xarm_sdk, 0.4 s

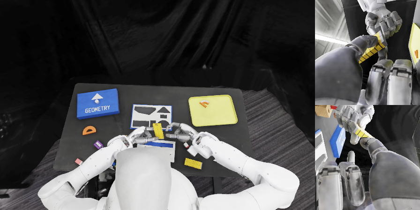R 372 -83 189, -11 98 -17, -83 0 56, 26, tips -44 -80 198, -43 -112 197, -22 -77 99, -3 -78 93, 16 -85 82. L 355 -34 187, -21 -98 3, 83 -19 -52, 9, tips -43 83 193, -45 99 192, -28 75 100, -8 77 94, 9 86 86. Camera 78 -28 1154, 43 -1 -90, -1 -100 0
right.set_servo_cartesian([372.2, -83.1, 188.8, 106.4, 54.2, -160.1])
right.set_gripper_position(228)
right.move_thumb(-44.1, -79.5, 197.6)
right.move_index(-42.9, -112.2, 197.4)
right.move_middle(-22.3, -77.2, 98.6)
right.move_ring(-2.7, -78.1, 93.0)
right.move_little(15.9, -85.0, 82.5)
left.set_servo_cartesian([354.9, -34.5, 187.2, -86.5, 58.3, 171.0])
left.set_gripper_position(78)
left.move_thumb(-43.1, 83.0, 192.7)
left.move_index(-45.1, 99.2, 191.7)
left.move_middle(-27.6, 74.9, 99.9)
left.move_ring(-7.8, 76.8, 94.1)
left.move_little(9.4, 86.0, 86.1)

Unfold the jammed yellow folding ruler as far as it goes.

right.set_servo_cartesian([373.3, -82.2, 185.2, 108.0, 53.9, -160.3])
right.set_gripper_position(240)
left.set_servo_cartesian([359.3, -31.0, 183.2, -88.7, 57.2, 172.0])
left.set_gripper_position(0)
left.move_thumb(-43.3, 82.8, 192.8)
left.move_ring(-7.8, 76.8, 94.2)
